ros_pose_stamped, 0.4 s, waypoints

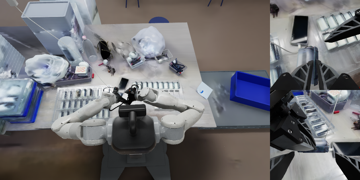R 326 70 161, 27 71 -64, 93 -36 0, 78. L 330 106 155, 47 -26 -84, -36 -93 9, 6. Camera -164 -14 1232, 46 0 -89, -3 -100 -2
right_pose: {position: {x: 0.3260, y: 0.0697, z: 0.1614}, orientation: {x: -0.748, y: -0.513, z: -0.347, w: 0.240}}
right_gripper: {position: 0.0783}
left_pose: {position: {x: 0.3299, y: 0.1060, z: 0.1545}, orientation: {x: 0.946, y: -0.166, z: 0.264, w: 0.093}}
left_gripper: {position: 0.0057}

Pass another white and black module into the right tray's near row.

right_pose: {position: {x: 0.3284, y: 0.0828, z: 0.1525}, orientation: {x: -0.746, y: -0.513, z: -0.346, w: 0.246}}
right_gripper: {position: 0.0796}
left_pose: {position: {x: 0.3303, y: 0.1070, z: 0.1549}, orientation: {x: 0.946, y: -0.165, z: 0.265, w: 0.091}}
left_gripper: {position: 0.0000}
